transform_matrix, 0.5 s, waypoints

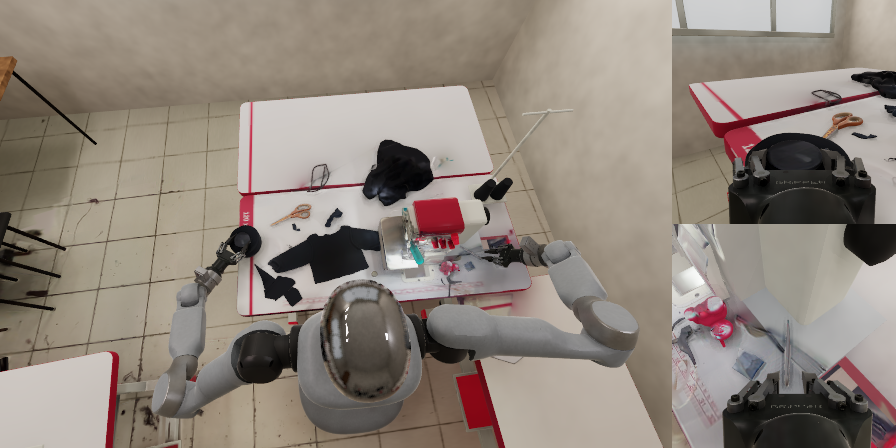R 301 -579 44, 32 39 -86, 79 -61 2, 26. L 458 406 63, 82 -51 -25, -53 -85 0, 65. Camera -26 36 1285, 39 -2 -92, -9 -100 -2
right matrix: 0.522 0.790 0.321 0.301 0.686 -0.612 0.392 -0.579 0.507 0.016 -0.862 0.044; gripper: 0.026
left matrix: 0.213 -0.528 0.822 0.458 -0.133 -0.849 -0.511 0.406 0.968 -0.001 -0.251 0.063; gripper: 0.065

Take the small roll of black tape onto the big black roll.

right matrix: 0.524 0.790 0.318 0.301 0.685 -0.613 0.394 -0.581 0.506 0.011 -0.862 0.041
left matrix: 0.213 -0.529 0.822 0.458 -0.133 -0.849 -0.512 0.406 0.968 0.000 -0.251 0.063; gripper: 0.049
